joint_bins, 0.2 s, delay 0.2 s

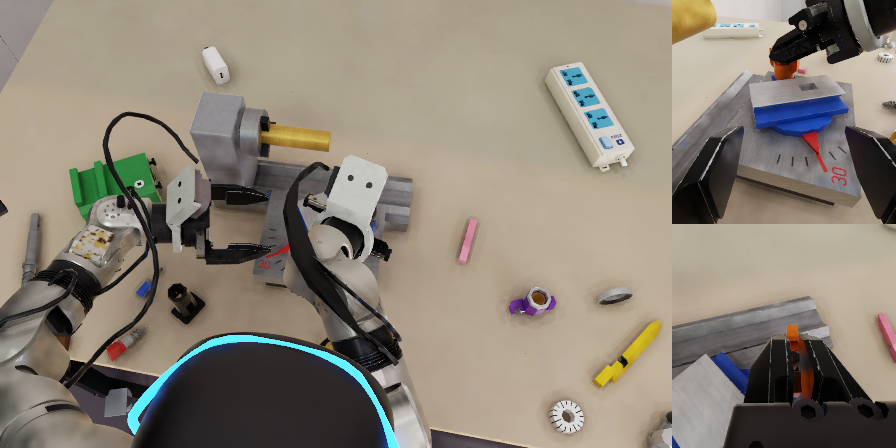R joints -52 15 15 16 37 45 -63, 390 24 98, 83 -11 -55, -14 -99 -2, 8. L joints -41 56 -42 31 -60 -14 -63, 326 142 98, 38 -90 -21, -92 -39 2, 70. Camera 46 -38 710, 44 13 -89, 28 -96 0

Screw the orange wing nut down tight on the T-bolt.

127 127 129 129 129 129 129 0 128 128 128 128 128 128 128 220
